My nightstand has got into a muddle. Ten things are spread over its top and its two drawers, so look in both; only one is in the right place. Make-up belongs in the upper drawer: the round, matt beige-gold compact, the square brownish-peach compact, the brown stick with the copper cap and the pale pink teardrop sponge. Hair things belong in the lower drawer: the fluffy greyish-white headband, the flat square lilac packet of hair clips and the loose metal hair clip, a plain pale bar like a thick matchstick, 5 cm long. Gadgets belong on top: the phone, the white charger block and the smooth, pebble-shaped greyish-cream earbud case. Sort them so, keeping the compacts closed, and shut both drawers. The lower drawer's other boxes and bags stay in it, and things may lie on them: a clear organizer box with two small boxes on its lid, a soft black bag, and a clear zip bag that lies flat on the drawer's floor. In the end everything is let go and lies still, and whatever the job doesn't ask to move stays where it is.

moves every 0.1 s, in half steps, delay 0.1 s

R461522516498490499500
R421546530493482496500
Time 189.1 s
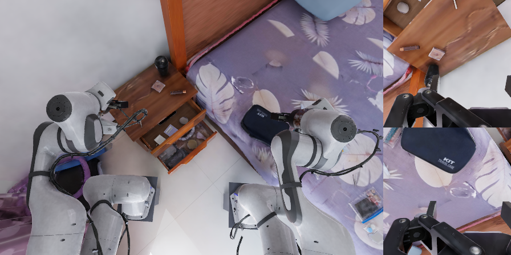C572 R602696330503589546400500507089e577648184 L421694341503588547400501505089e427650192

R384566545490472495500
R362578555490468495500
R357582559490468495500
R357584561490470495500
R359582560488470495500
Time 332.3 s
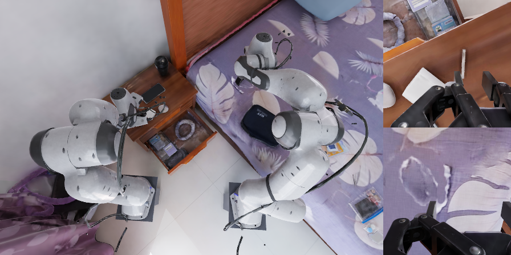C572 R579755409499600500431500428089e593645298 L423779353500600501404500474035e429626278

L504496499
L504496501
L504496501
L504496501
L504496501
L504496499
L504498499
L504498499
L504498499
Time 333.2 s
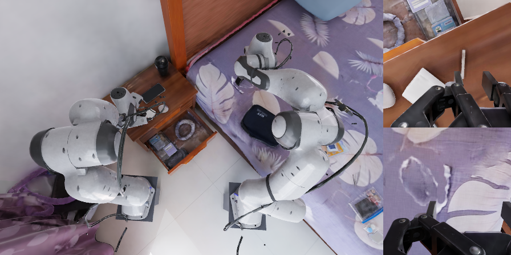C572 R579755409499600500431500428089e593645298 L423779353500600500403500474035e429627278

L504498499
L505518503
L507540508
L507540508
L503552512
L501554512
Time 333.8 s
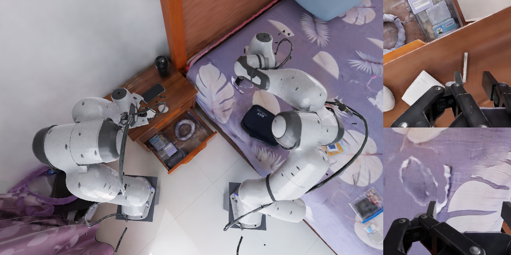C572 R579755409499600500431500428089e593645298 L423782352500600499404500472035e430628281

L501548512
L501546510
L499540511
L498534509
L497530509
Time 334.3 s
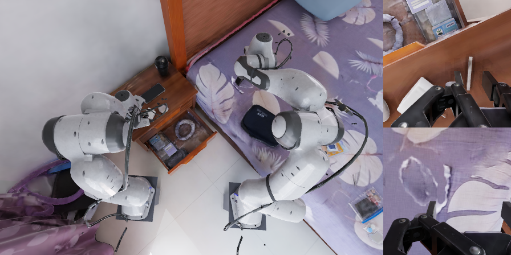C572 R579755409499600500431500428089e593645298 L424789353500600499404499473035e432631288

L497528509
L497524509
L498522507
L498520507
L498518507
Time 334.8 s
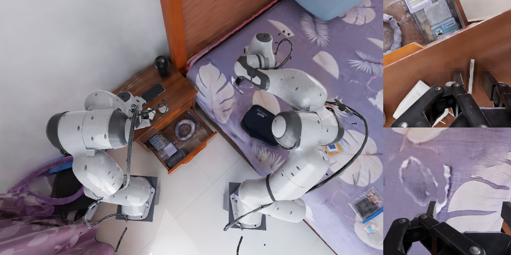C572 R579755409499600500431500428089e593645298 L424792353500600498404499473035e432632291

L499514502
L498512501
L498510501
L498510501
L498508501
L498508501
L498508501
L498508501
L498508501
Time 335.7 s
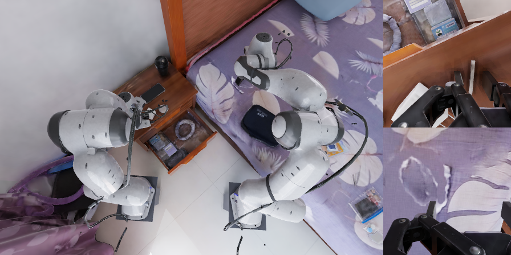C572 R579755409499600500431500428089e593645298 L424792353500600499404499473035e432633292

L498508499
L499506496
L499502498
L501502498
hold
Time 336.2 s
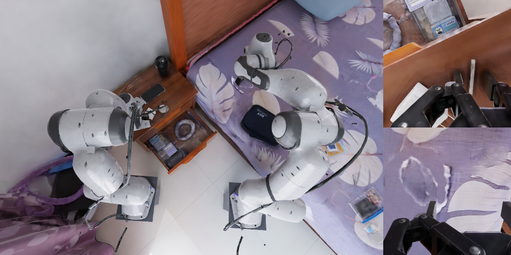C572 R579755409499600500431500428089e593645298 L424793353500600500404500473035e432633293

L501498496
L501496496
L501496496
L501498496
L501498496500498500465
L501498496500498500465
L501498496498498501468
L498500494498498501478
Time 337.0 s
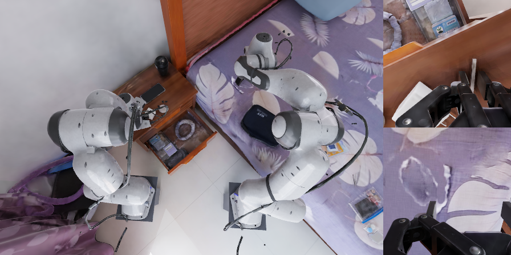C572 R579755409499600500431500428089e593645298 L424793353500600501404500474012e432633293

L498500492498498501488
L498500494
L498500494
L498500494
L498500494
L498500494
L498500494
L498500494
L498500494
L499470488
L499442484
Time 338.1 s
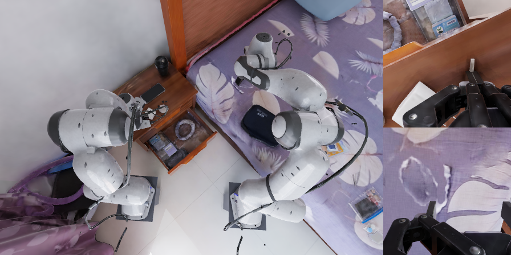C572 R579755409499600500431500428089e593645298 L424793353500600501404500473004e432632291

L520408482
L543378483
L589380484
L620394483
L636442479
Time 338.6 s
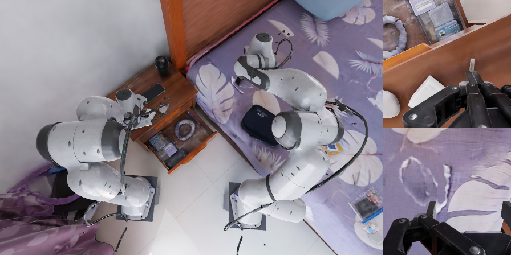C572 R579755409499600500431500428089e593645298 L434778351500600499404500472004e432627280

L637484478
L625530478
L615562481
L605592490
L603614495
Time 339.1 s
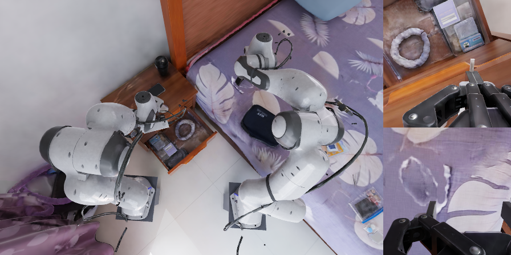C572 R579755409499600500431500428089e593645298 L454782346500600499404500473004e438628279

L601632497
L603642503
L605648509
L607652510
L607654510
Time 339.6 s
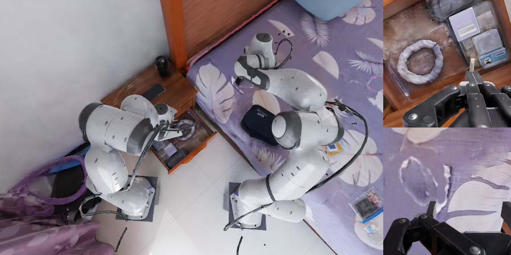C572 R579755409499600500431500428089e593645298 L470804342499600499404499473004e452640297

L609654509
L611654509
L611654509
L612654506
L612654506
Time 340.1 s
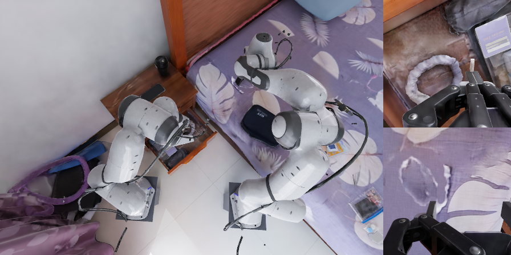C572 R579755409499600500431500428089e593645298 L488832339498600498404498474004e470665310

L610654505
L608654506503498497496
L592644508505498494496
L576636511505498494496
L556616515505496494496
